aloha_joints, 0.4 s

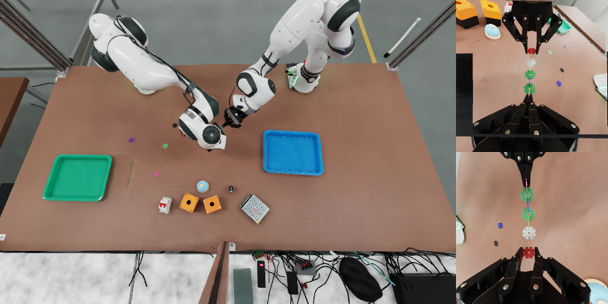R joints 23 42 24 -82 -14 100 -80, 456 -127 113, -28 -22 -93, 72 59 -36, 30. L joints -41 23 -20 -122 -111 174 94, 348 -3 105, 14 -63 -76, -69 -61 38, 2. Camera 848 29 1043, -34 -1 -94, 0 100 -1
[-0.723, 0.395, -0.343, -2.138, -1.939, 3.042, 1.642, 0.02, 0.394, 0.730, 0.417, -1.435, -0.248, 1.738, -1.389, 0.34]

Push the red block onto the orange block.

[-0.723, 0.395, -0.342, -2.126, -1.939, 3.042, 1.643, 0.00, 0.384, 0.738, 0.412, -1.421, -0.241, 1.732, -1.412, 0.00]
